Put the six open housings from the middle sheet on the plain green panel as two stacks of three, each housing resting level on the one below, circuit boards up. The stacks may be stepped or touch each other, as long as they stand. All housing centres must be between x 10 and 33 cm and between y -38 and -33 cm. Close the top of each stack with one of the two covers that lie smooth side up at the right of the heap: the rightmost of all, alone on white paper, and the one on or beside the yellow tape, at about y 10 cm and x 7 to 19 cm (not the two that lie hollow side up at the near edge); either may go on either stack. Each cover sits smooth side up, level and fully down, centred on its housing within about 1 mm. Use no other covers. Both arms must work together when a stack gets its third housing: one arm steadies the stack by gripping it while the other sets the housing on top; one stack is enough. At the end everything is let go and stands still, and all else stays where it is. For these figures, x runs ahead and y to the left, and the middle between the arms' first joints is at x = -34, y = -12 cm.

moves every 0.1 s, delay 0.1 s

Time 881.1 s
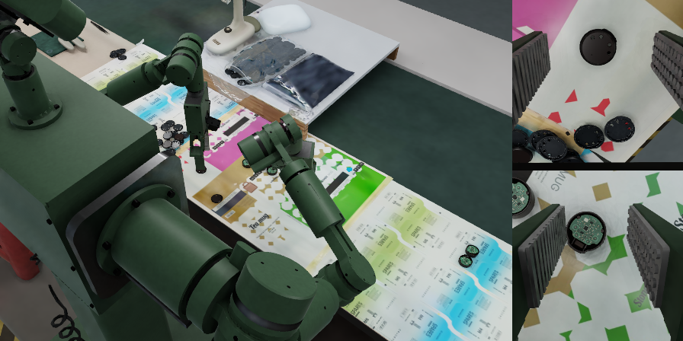C549 R528750467508588546598500482037e545698360 L468748477500600500491500400061e406701470

R497500502
hold
hold
hold
R500508499 L497508500500500500473
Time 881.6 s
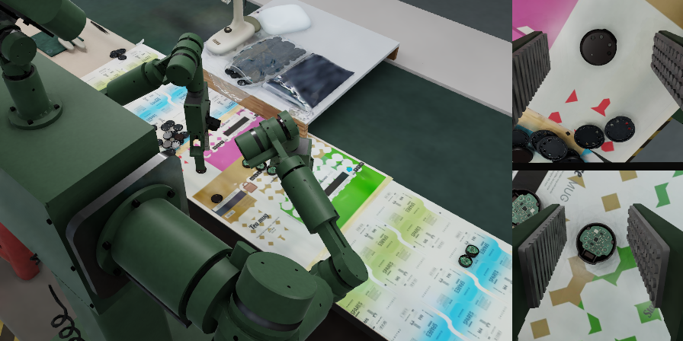C549 R527750469508588546598500482037e543698362 L468748477500600500491500400061e405701470

R499516499 L495515501500500500473
R500516499 L494521501500500500481
R500513499 L495524501
R500507499500501499486 L496516500500500501505
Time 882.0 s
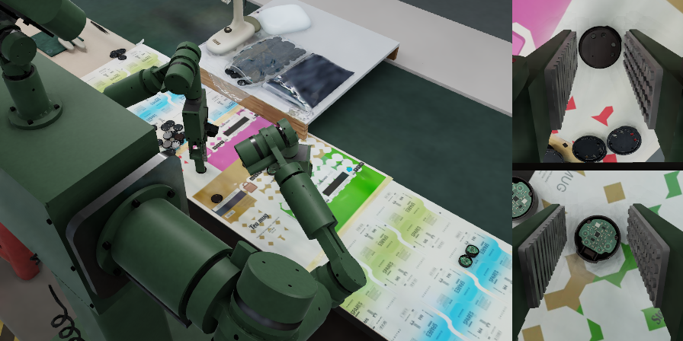C549 R526755469508588546598500482037e542700360 L466755477500600500491500400030e402704470

R500502500500501499486 L498507500
R500500500500500500491 L500502500
R500500500500500500495
R500500500500500500495
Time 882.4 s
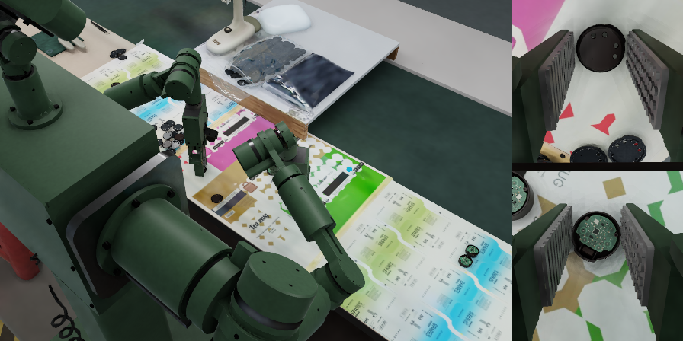C549 R526756469509588546598499481029e542701360 L465758477500600500491500400032e401706470

R500500500500500500495
R500493500500500500504 L500500500500500500492
R500486499 L500500500500500500492
R507485484 L500500500500500500493
R514486469
R520493457
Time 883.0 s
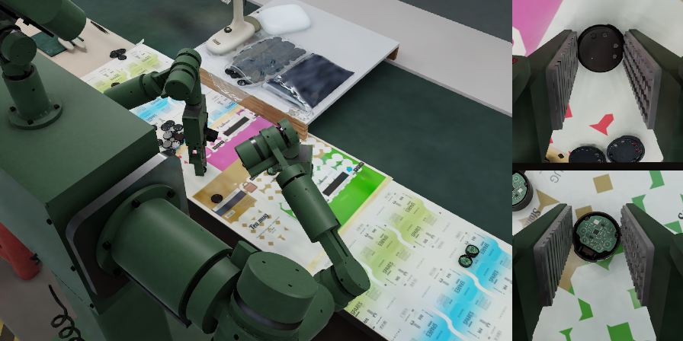C549 R528751463509588546598499482029e545701357 L465758477500600500491500400028e401706470

R523500449
R524502446 L500494500500500499506
R525501446 L500487500
R523502451e510510451 L516487490499500495500
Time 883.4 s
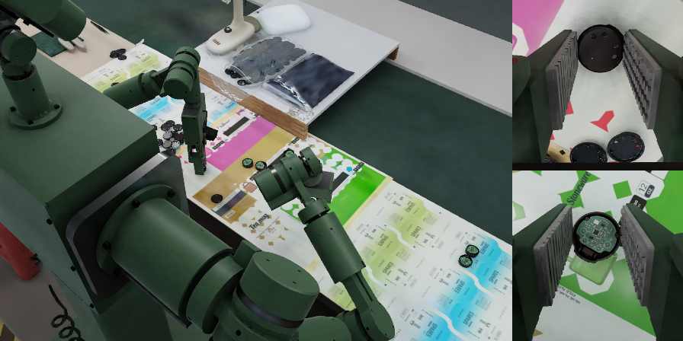C549 R539750441509588546598499481029e553706338 L465756477500600500490500400028e401706469

R519502456e507506454 L532490479499500489500
R513502470 L541495472498500483500
R508501482 L547499467497500480500
R503500492 L546501467498500481500
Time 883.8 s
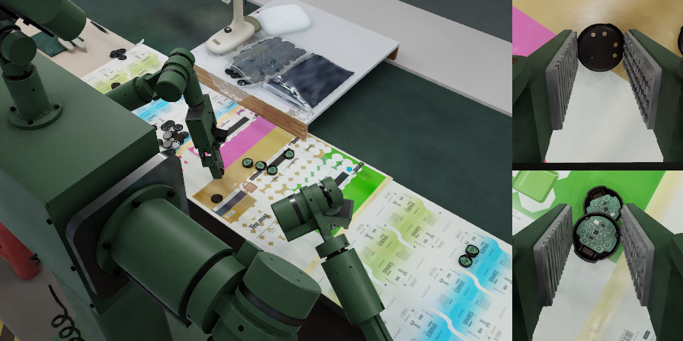C549 R546750426509588546598499481029e556708322 L481752468521598498490500400028e401708465

R501500498 L545501468498500482500
L532505475498500490500
Re506495498 L522510482499500496500
Re506495497 L512509491
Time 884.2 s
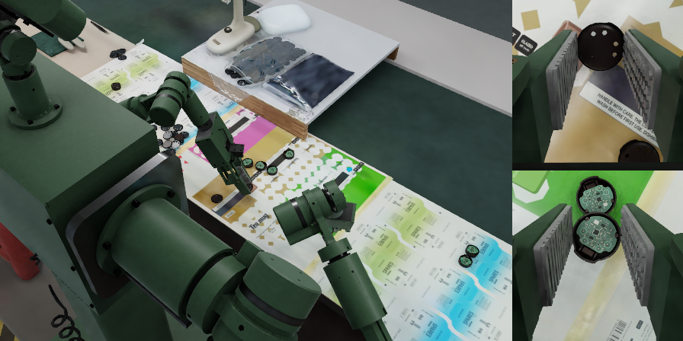C549 R546751424509588546598499481029e557708320 L499753456542591496490500400028e398712459

L501508498
L500504500500500500514
L500502500500500500511e501501493
L500501500500500500508e501501493
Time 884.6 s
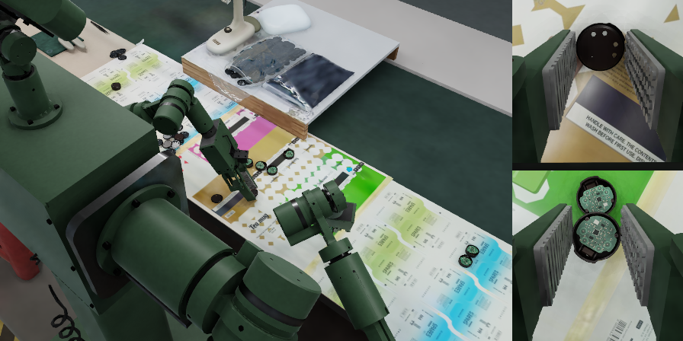C549 R546750424509588546598499481029e558707320 L501756455543590496490500400033e397713457

hold
hold
hold
R500501507
R500501514
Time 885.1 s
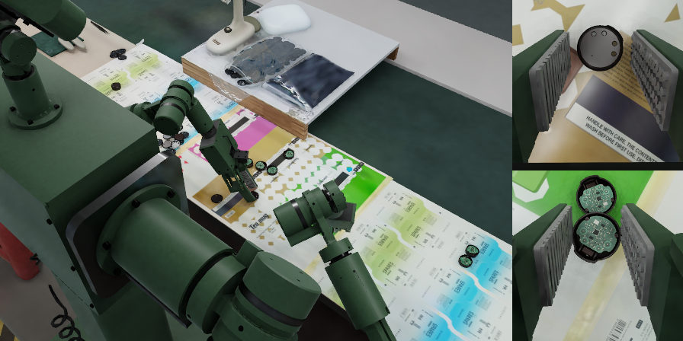C549 R546751425509588546598499481029e558707321 L501756454543590496490500400037e398713456

R499504519
R499507521
R499506512
R500505503
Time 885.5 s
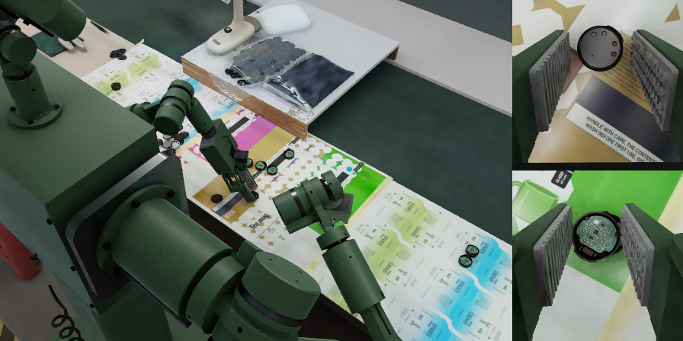C549 R546753432509588546598500481029e557707326 L501756454543590496490500400037e398713456

R500504500500499501514
R500502499500499501509e505496498
R501500500500500500506e505496499
hold
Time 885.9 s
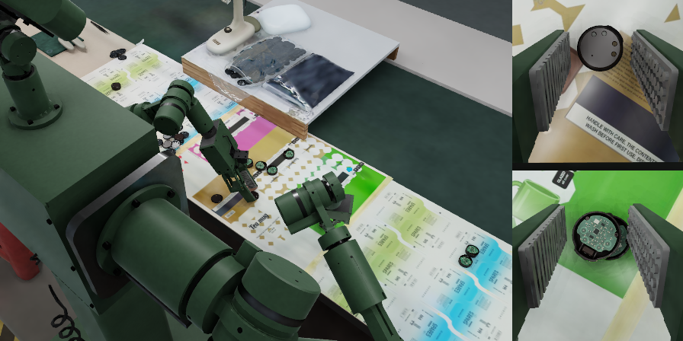C549 R546754433508588546598500482037e558706326 L501756454543590496490500400037e398713456

hold
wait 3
R500494499499501501500 L500492501
R501488499499503501500 L500485502
R502489500495513508500 L506485522498502488500
